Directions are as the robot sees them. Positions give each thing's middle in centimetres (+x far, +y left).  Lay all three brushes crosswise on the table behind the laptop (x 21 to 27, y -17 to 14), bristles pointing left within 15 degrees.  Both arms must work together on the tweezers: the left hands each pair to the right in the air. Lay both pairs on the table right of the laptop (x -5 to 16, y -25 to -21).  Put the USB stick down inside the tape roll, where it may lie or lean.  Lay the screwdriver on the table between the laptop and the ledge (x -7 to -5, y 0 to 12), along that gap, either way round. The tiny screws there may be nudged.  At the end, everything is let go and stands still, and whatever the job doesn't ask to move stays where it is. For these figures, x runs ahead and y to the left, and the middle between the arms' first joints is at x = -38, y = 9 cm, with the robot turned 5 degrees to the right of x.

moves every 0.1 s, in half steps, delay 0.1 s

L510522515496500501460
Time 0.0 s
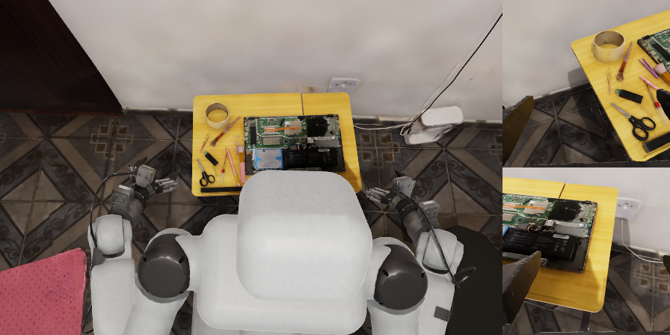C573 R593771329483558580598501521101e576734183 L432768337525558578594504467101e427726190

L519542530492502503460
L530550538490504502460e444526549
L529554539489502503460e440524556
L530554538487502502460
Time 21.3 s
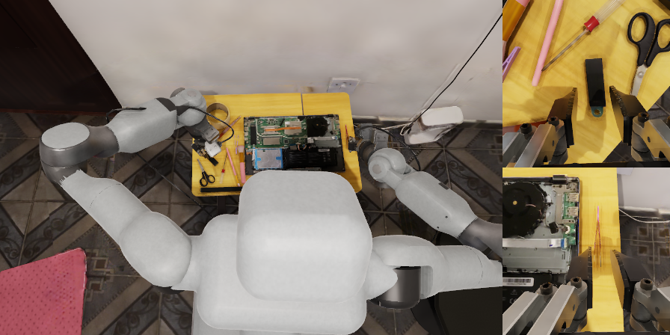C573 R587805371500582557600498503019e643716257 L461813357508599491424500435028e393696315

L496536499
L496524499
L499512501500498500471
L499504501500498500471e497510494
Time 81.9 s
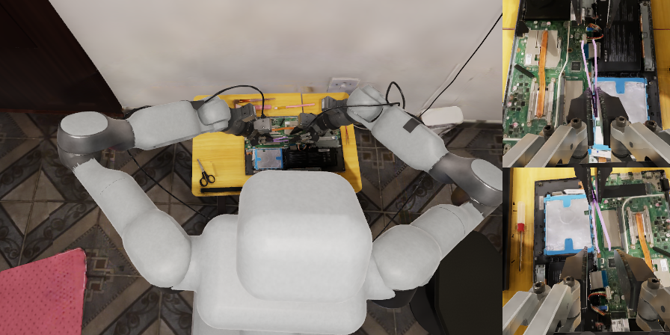C573 R530794366443582504504498600026e630714297 L515798365556583505508501400005e401696323

R487498502501492499500 L504498504500508500495
R487498502501492499500 L507498504500508500495
R492500500500494500500 L503500503
hold
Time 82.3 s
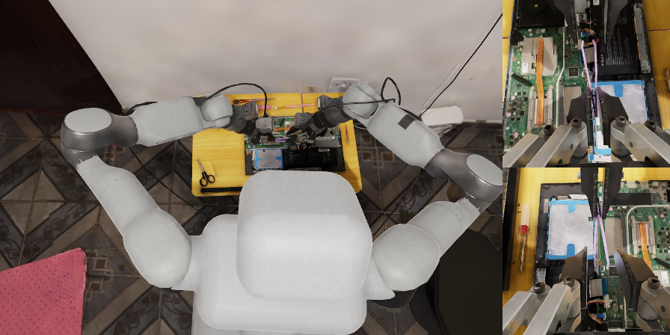C573 R527794366443582501498498600026e628714299 L517798365556583502503500400005e403695325

hold
hold
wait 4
R494508500
R489516500
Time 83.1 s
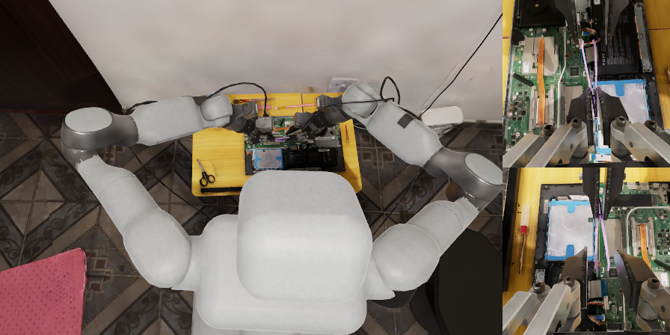C573 R527794366443582500497498600026e628714300 L517798365556583502502501400005e403695325

R490514499
R493512499
R494512500
R491514497
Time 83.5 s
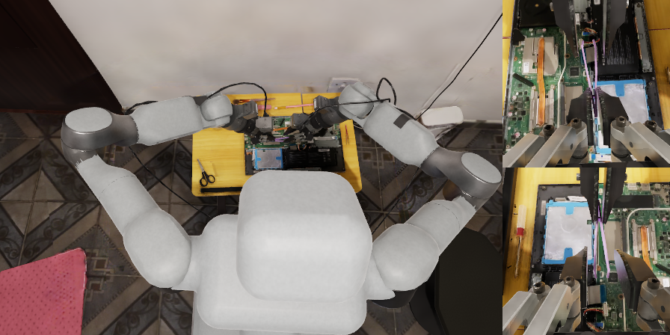C573 R525796366443582500497498600026e626716301 L517798365556583502502501400005e403695325

R493514499
R494510500
R496510499
R496512499
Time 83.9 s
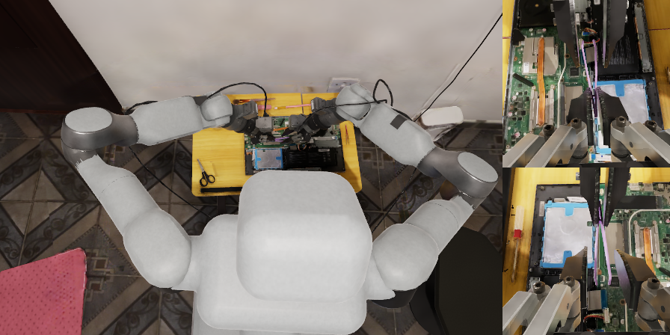C573 R524798366443582500497498600026e625717302 L517798365556583502502501400005e403695325

R497510497
R499506499500500500474
R500502500500500500474
R500502500500500500485
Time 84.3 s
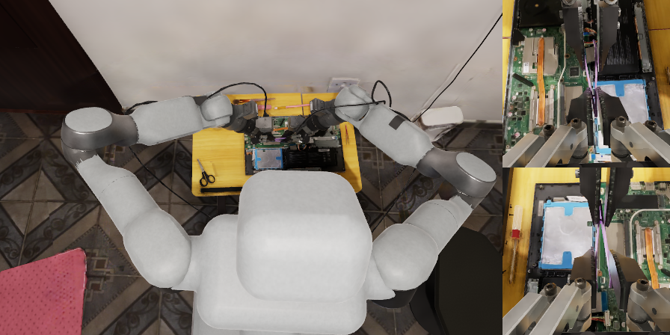C573 R523799366443582500497497600014e625717302 L517798365556583502502500400005e403695325

R500502497500500500489
R500502497500500500489
R500502497500500500489
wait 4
L501498501500500500520
L501498501500500500520
L501498501500502500516
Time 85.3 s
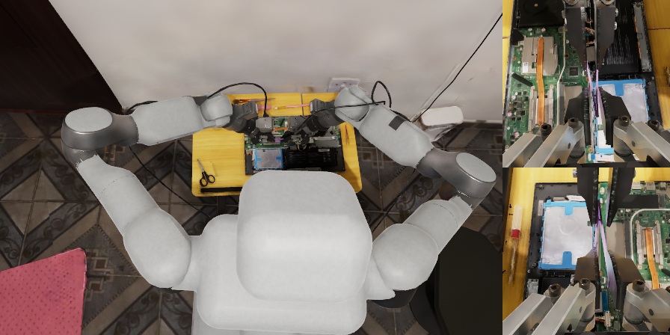C573 R523800366443582500497497600012e625717302 L517798365556583502502501400014e403695325

R501498504 L501500499500502500505
R501498504
R500498503
R500498503
R518498504 L484494496
R534500503500502500490 L467486496
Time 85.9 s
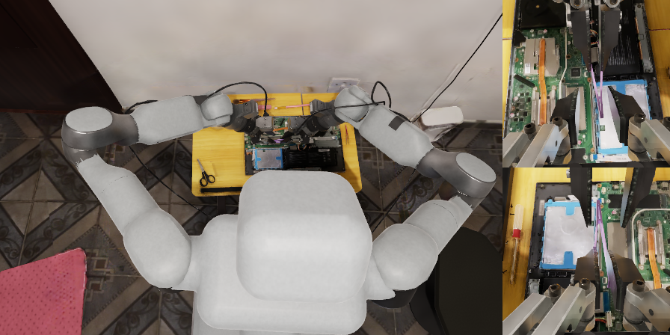C573 R524800366443582500497497600012e626717301 L516797365556583502502501400025e402695325

R548502502500512500490 L446480498500498500540
R551502497499518501490 L436476493500500500540
R531502491499510501490 L458484495500500500540
R524502490500516500490 L459484493500500500540
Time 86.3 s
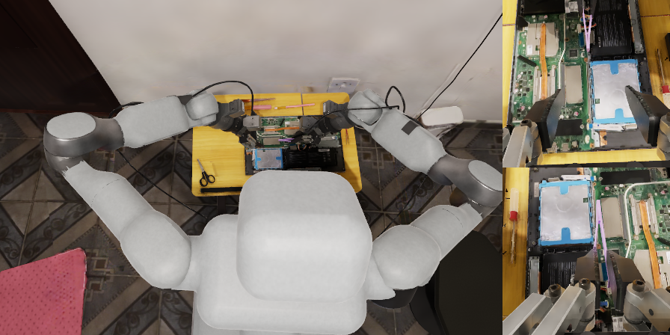C573 R533800366443582505505498600012e631715295 L506794365556583502502501400061e396691319

R527502490500526500490 L446480486500500500533
R528506486497520500490 L448486493501498501520e464498459
R524504484499522501490 L458486492500500500507e470502462
R535502487501534501490 L459484488
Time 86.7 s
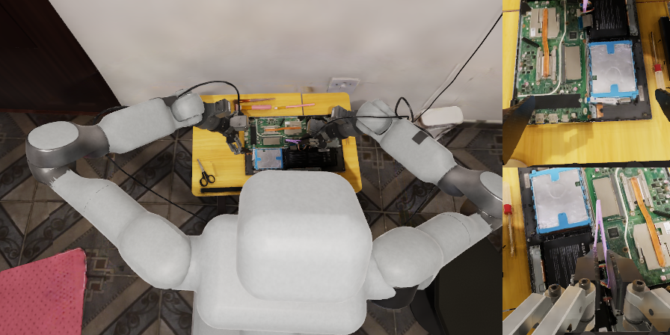C573 R539801365445582514520498598012e635714287 L496790363556583502502501400099e390689313

R545506477499536501490 L470490496
R538506476499534501490 L493494499
R539506480500536500490 L501498496
R541506478499536501490
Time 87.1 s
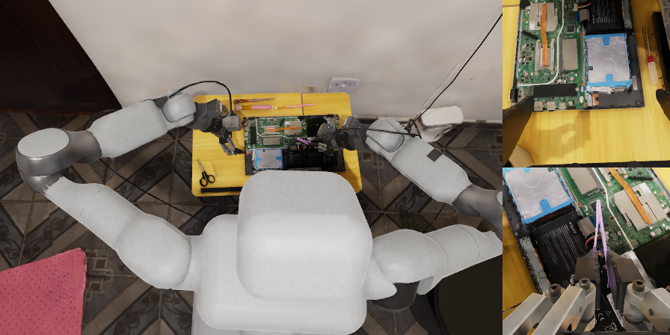C573 R549802364451582529546497589012e641712275 L492789362556583502502501400100e387689309

R539506477499536501490
R541506478499536501490
R539506477499534501490
R541506481499534499490
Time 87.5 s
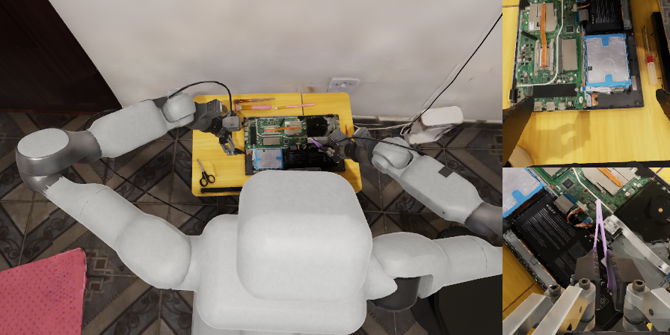C573 R559803361460582541569497572012e645708265 L492789362556583502502501400100e387689309

R539506480497536500490
R537506480499536501490
R541508478500536500490
R539508480499534501490
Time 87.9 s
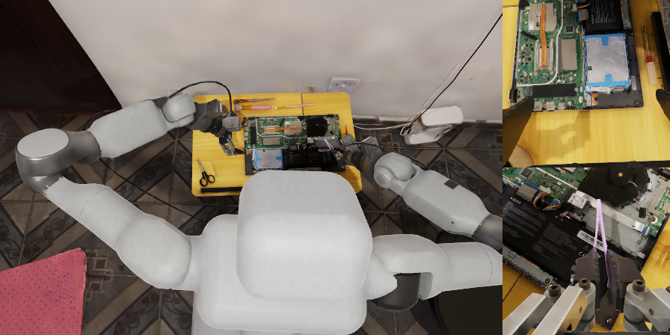C573 R569804359474582551587497550012e647704258 L492789362556583502502501400100e387689308

R539510480499534501490
R542510483500536500490
R542522480499536501490
R544530481499536501490
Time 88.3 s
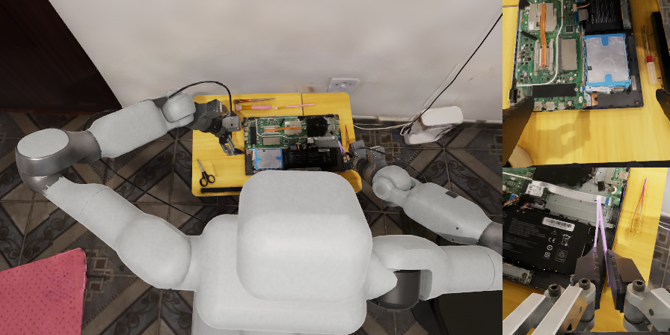C573 R579806356488582556597497525012e647702255 L492789362556583502502501400100e387689308

R537546483499530501490
R528558483499522501490
R520558486497514500490
R511550491497508500490
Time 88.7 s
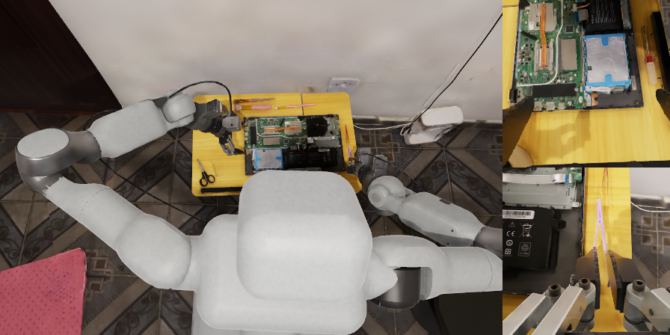C573 R586814354499582558600498505012e646706255 L492789362556583502502501400100e387689308

R503534497
R501524496
R500512497500500500514
R499506496500500500512
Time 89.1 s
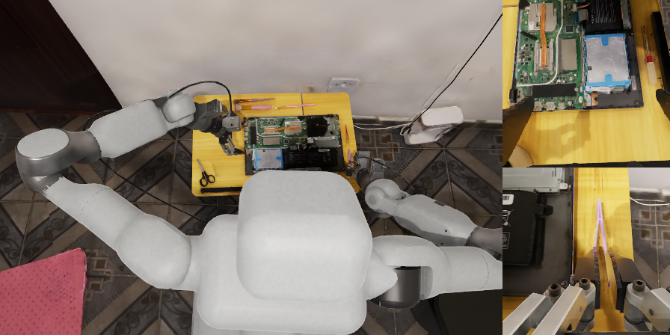C573 R588820353500582558600498503013e645709255 L492789362556583502502501400100e387689308

R497504497499500501509
R497504497
hold
hold
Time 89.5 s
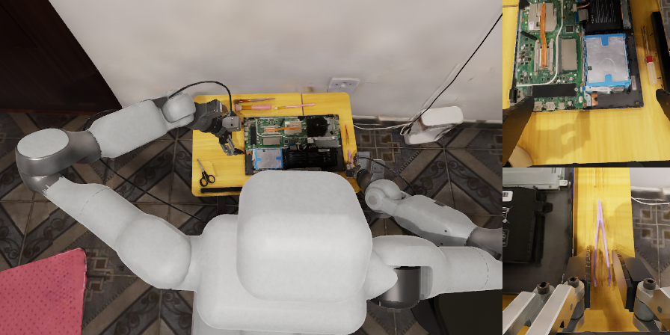C573 R587821353500582557600498503022e645709255 L492789362556583502502501400100e387689308

hold
R499492499
R500484500
R501468499e504486487
R500456497e507478484
R498456487500500500540
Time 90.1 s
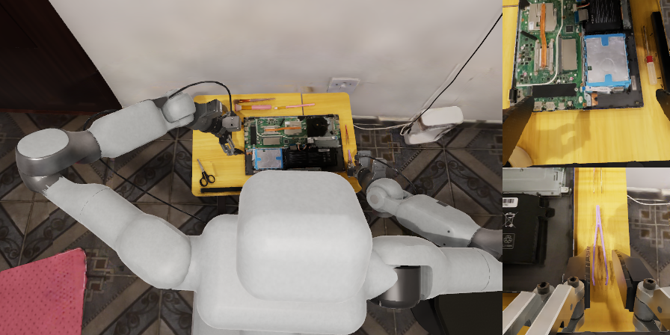C573 R588817353500582557600498503022e646707254 L492789362556583502502501400100e387689308

R496460484500498500540
R496468484500498500540
R497476489500500500540
R498482490500500500536
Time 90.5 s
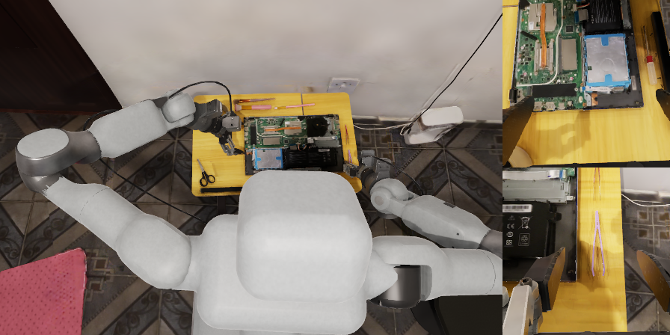C573 R588810350500582557600498503071e647701252 L492789362556583502502501400100e387689308

R498484490500500500522
R501486490500500500508
R498488490
R500488492
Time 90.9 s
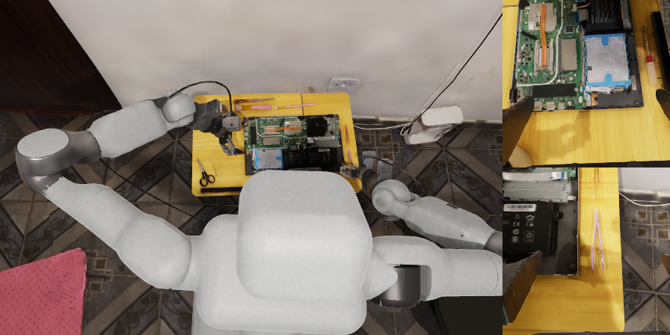C573 R588807348500582557600498503100e648698251 L492789362556583502502501400100e387689308

R497488492
R499490493
R499494496
hold
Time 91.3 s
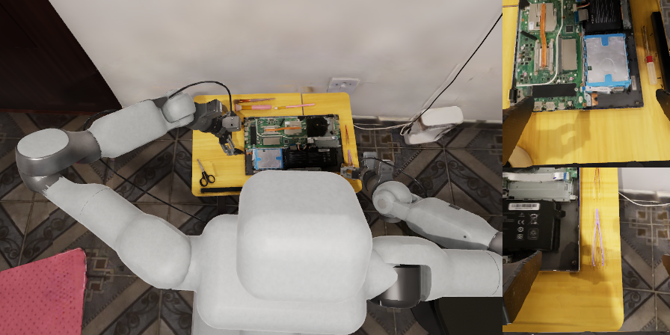C573 R587805347500582557600498503100e648696251 L492789362556583502502501400100e387689308

hold
hold
hold
hold
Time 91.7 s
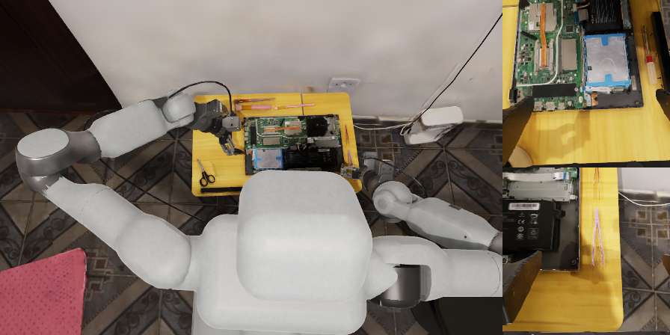C573 R588805347500582557600498503100e648696251 L492789362556583502502501400100e387689308

hold
hold
hold
hold
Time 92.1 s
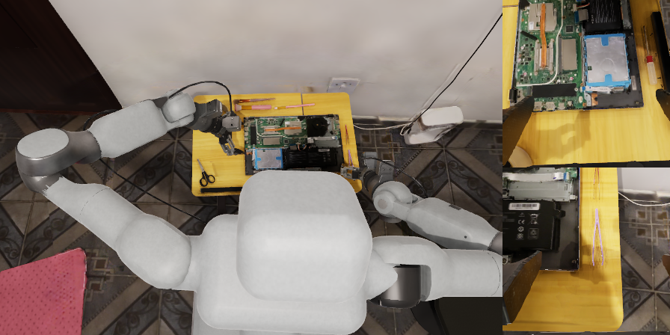C573 R588805347500582557600498503100e648696251 L492789362556583502502501400100e387689308

hold
hold
hold
hold
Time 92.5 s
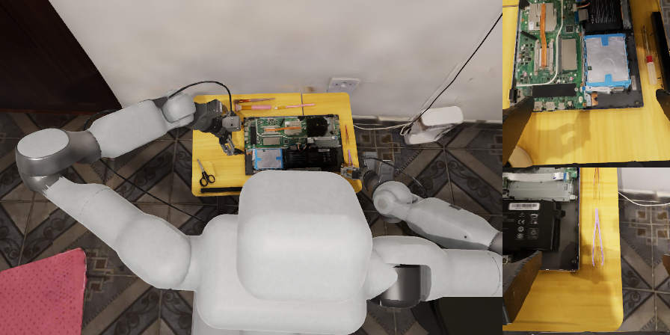C573 R588805347500582557600498503100e648696251 L492789362556583502502501400100e387689308

done
